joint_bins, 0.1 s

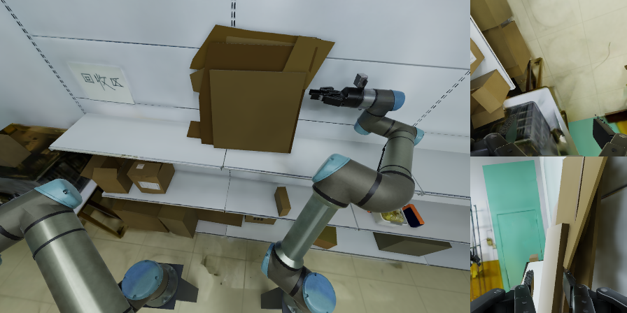R joints 56 -56 58 177 31 -171, 613 -279 816, 7 100 0, 99 -7 -14, 37. L joints 139 -127 113 -104 -83 -16, 97 667 632, 20 43 -88, -92 40 -2, 87. Camera -56 1 1184, 65 2 -76, 7 -100 3

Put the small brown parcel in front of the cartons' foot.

128 128 127 128 128 128 109 128 128 128 128 128 128 254
